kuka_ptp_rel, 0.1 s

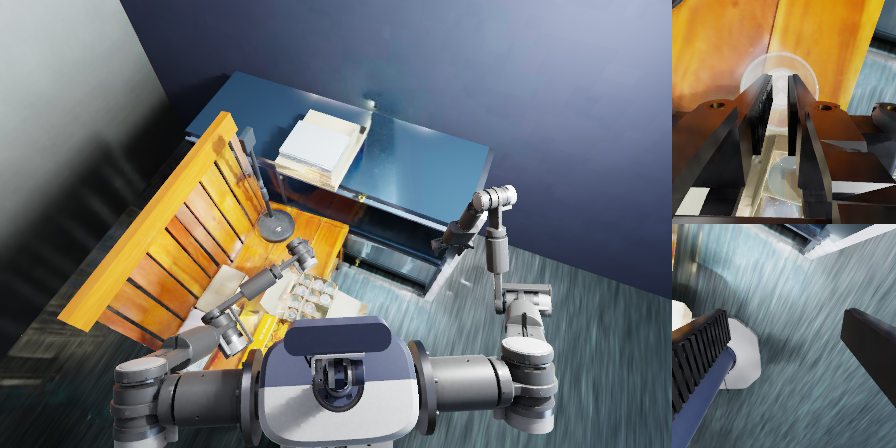R joints -57 63 89 -104 34 134 12, 461 -414 294, 0 2 -100, -2 -100 -2, 73. L joints -115 -100 147 -73 -3 82 -46, 565 92 99, 30 -6 -95, -20 -98 0, 11. Camera -85 8 1479, 50 -3 -86, -5 -100 0

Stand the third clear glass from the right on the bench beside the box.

R: GRIP(74.1)
L: PTP_REL {A1 0.06, A2 0.01, A3 0.00, A4 0.22, A5 -0.09, A6 -0.20, A7 0.10}
L: GRIP(20.0)
